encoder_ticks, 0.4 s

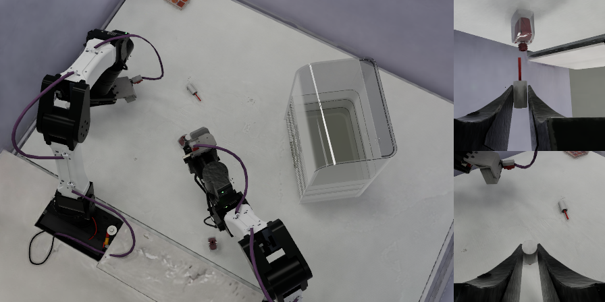R joints 60 110 51 52 2 1, 280 142 127, 55 82 -12, 83 -56 -1, 15. L joints 14 112 80 -81 -25 50, 224 459 95, -44 33 -84, -65 -76 4, 16. Camera -108 -178 1449, 29 16 -94, 48 -88 0
2728,3298,2632,2641,2076,2058,15,2202,3320,2962,1128,1768,2619,16

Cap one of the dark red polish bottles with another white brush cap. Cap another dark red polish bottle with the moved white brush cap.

2730,3357,2711,2606,2079,2055,0,2203,3313,2941,1141,1764,2615,0
